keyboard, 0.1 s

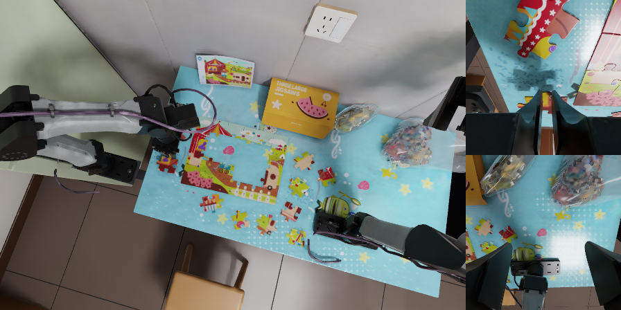R 470 531 165, 12 89 43, 96 0 -27, 86. L -197 794 155, -2 100 -2, 97 2 -23, 10. Camera 832, 0 98 18, 100 0 0

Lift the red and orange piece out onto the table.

L> f2 x6
